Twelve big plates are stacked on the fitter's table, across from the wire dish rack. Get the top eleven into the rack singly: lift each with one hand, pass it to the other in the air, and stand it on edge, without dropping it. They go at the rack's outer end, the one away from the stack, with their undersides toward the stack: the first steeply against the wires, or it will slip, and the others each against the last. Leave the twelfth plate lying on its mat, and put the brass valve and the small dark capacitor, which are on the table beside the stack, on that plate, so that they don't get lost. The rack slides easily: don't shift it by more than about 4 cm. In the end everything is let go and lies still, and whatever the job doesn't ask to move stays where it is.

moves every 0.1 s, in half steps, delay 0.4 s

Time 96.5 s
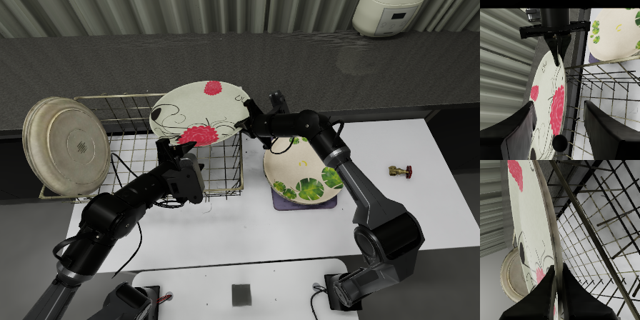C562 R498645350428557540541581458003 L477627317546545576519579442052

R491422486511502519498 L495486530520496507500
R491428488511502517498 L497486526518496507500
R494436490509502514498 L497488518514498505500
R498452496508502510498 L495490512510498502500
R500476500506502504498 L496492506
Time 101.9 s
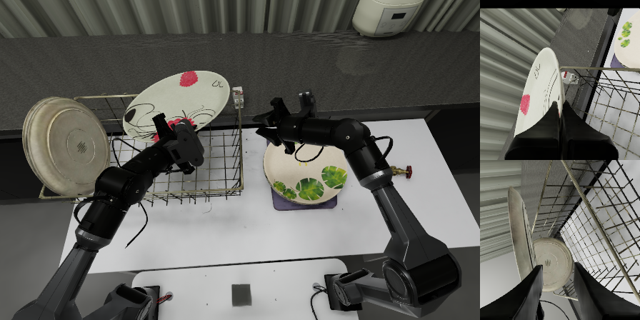C562 R513631339428551548533585460030 L473625334541538583541573446003

R539578490481514487500 L462484500491488470498
R543584488481516485505 L458478500491486468498
R547590486481516485505 L454472500492486464498
R541580490483514485500 L464478498491490468498
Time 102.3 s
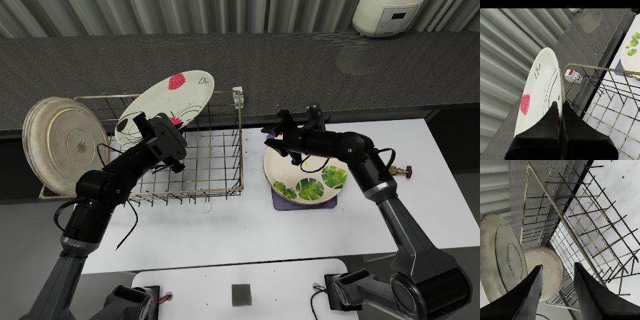C562 R519640336435557550534581452030 L466621333540536584557563447003

R545584488481514485500 L460474498494490466498
R551590484479516483500 L456470498494488462498
R543582486481514485500 L468476499494492466498
R545586484481514485500 L464474498494492462498
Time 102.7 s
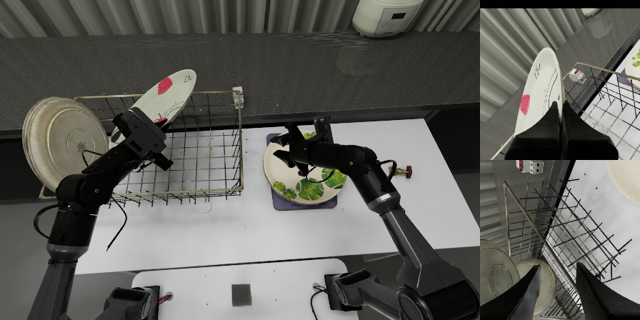C562 R526648333442563552533577445035 L457617333537533587571551451003

R551592482481516483500 L458474500494490458498
R545582486481512485500 L468478499494494462498
R547586482479514483505 L462478502496494460498
R553592478479516483505 L454476502496492456498
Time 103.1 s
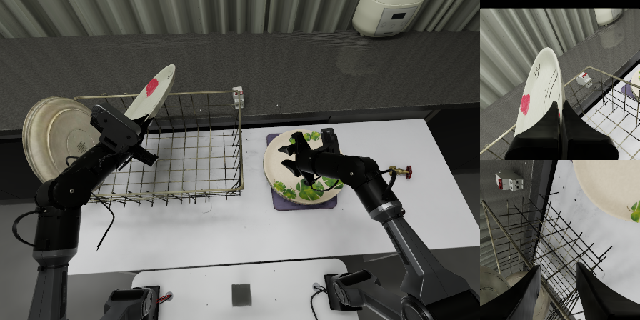C562 R532656331449568553532572438035 L449613332535528589581539456003

R545584480481512485500 L468482503496496460498
R549588478481514483500 L458484504496496458498
R553592476479514481500 L448488506496494454498
R547582478481512483500 L460494506496498458498
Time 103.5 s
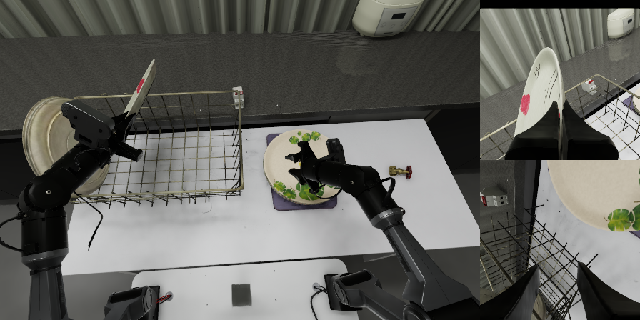C562 R539664328457573553529567432039 L440609332532523592590524463003

R549586476479512483500 L453504512494496456498
R553590472479514481500 L443514515492496452498
R549584474479512483500 L453518514492498454498
R551586470479514481505 L447528516490496453498
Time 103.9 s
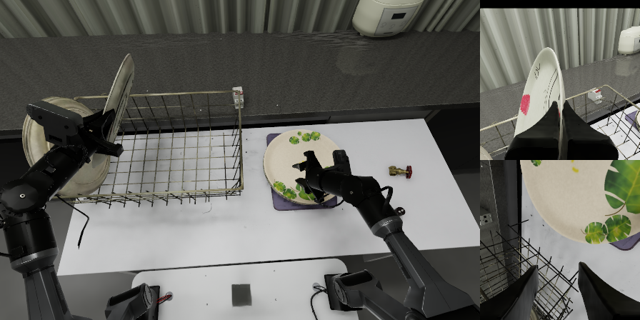C562 R545672325464577553527562427039 L430606331526518595595511472003

R551588470479514481505 L445538515490496451498
R549584470479512483500 L451540514490498451498
R551586470479512481500 L451548512490496451498
R551586470479512481500 L453552510490496453498
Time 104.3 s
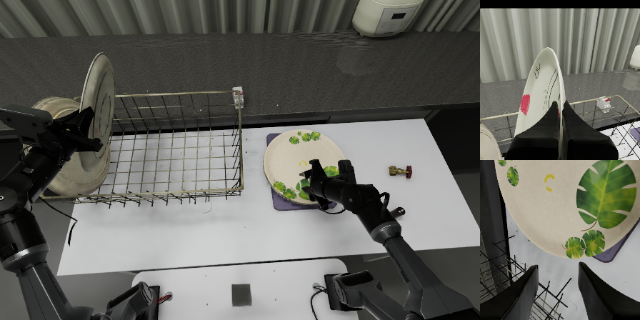C562 R551680322472581552523558422042 L419606332519516597598498481003

R549586470479512481500 L457552510490498453498
R539572474481508485500 L478538509494502460498
R533568480481506485500 L488536507496504464498
R529568483481504485500 L494534506496504466498
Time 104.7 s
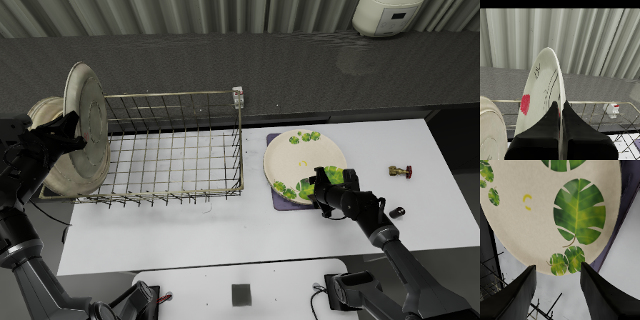C562 R557688319480584550519554418044 L407613333511519598598483492003

R529570483481504485500 L496532508496504466498
R527568481481502485500 L498530508498504466498
R525564481481502485500 L498528508497504468498
R523560481481500487500 L500526506499506470498
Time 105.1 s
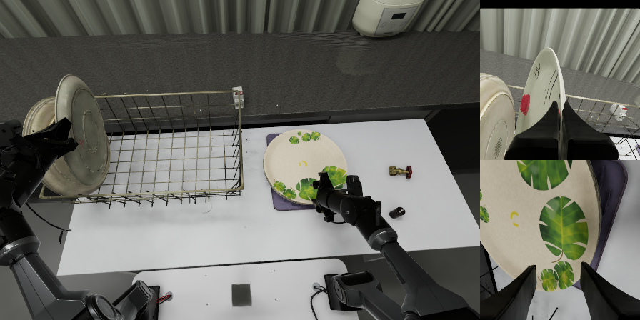C562 R561692318485585550515552416044 L400618333507522597597475499003

R521556481481500487500 L502522506499506472498
R521556479481500487500 L504522506499506472498
R521556479481500487500 L504522506499506472498
R521556477481498487500 L504520506499506474498
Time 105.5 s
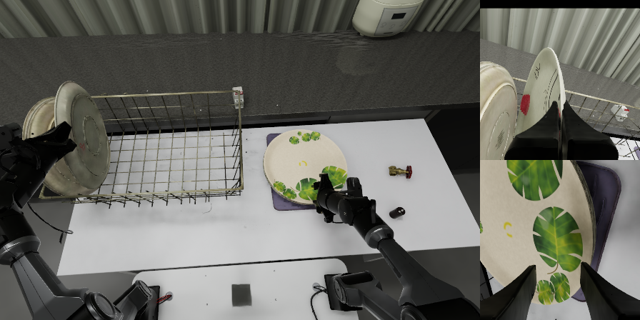C562 R563696319489586550513551415044 L398622333505525597595470503003

R517550477481496487500 L506518506501508476498
R515546477483496487500 L510514506501508478498
R515544477482496489500 L512512507503508478498
R513544477482496489500 L512510507503508478498
